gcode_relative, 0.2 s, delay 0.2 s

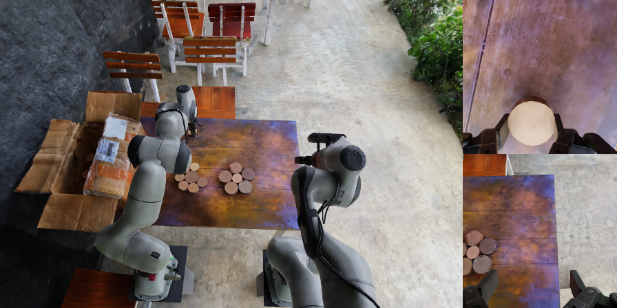R 350 -345 385, 46 -1 -89, 0 -100 1, 87. L 719 209 28, 0 -1 -100, 95 30 0, 55. Camera -149 -35 1277, 50 1 -86, 4 -100 1

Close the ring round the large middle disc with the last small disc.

T1 G91 G1 X0.0 Y0.0 Z0.0 A0.0 B0.0 C0.0 S87.7
T2 G91 G1 X-27.5 Y-12.5 Z1.3 A-0.1 B0.2 C1.1 S14.2
